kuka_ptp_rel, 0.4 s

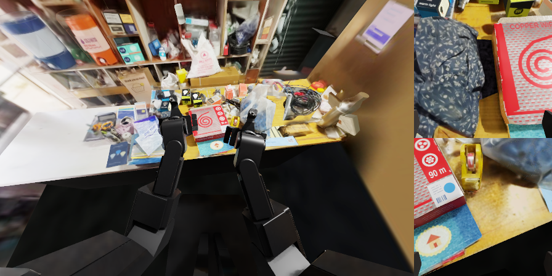R joints 2 -7 23 -115 25 -31 79, 475 -120 197, 63 -17 -76, -26 -97 1, 99. L joints 6 2 -16 110 -12 23 -73, 540 147 204, 70 11 -71, 16 -99 1, 99. Torso joints 30. Base. Camera 220 27 617, 50 0 -86, 0 -100 0

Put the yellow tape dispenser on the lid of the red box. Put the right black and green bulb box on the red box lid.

R: GRIP(99.1)
SET_base({forward 19.6, left -5.9, turn_left 0.28})
